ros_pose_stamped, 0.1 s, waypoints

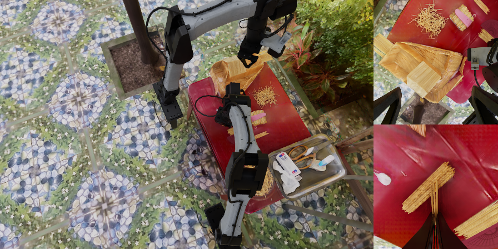R 202 102 14, -1 -1 -100, 72 -70 0, 6. L 340 254 251, 15 -19 -97, -77 -64 1, 88. Camera -49 -45 876, 10 23 -97, 92 -39 0
right_pose: {position: {x: 0.2023, y: 0.1022, z: 0.0135}, orientation: {x: 0.921, y: 0.389, z: -0.005, w: 0.003}}
right_gripper: {position: 0.0056}
left_pose: {position: {x: 0.3403, y: 0.2537, z: 0.2512}, orientation: {x: 0.899, y: -0.419, z: 0.110, w: 0.055}}
left_gripper: {position: 0.0881}

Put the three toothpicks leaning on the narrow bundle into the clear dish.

right_pose: {position: {x: 0.2050, y: 0.0857, z: 0.0487}, orientation: {x: 0.921, y: 0.388, z: -0.006, w: 0.004}}
right_gripper: {position: 0.0018}
left_pose: {position: {x: 0.3405, y: 0.2537, z: 0.2511}, orientation: {x: 0.897, y: -0.423, z: 0.114, w: 0.055}}
left_gripper: {position: 0.0888}
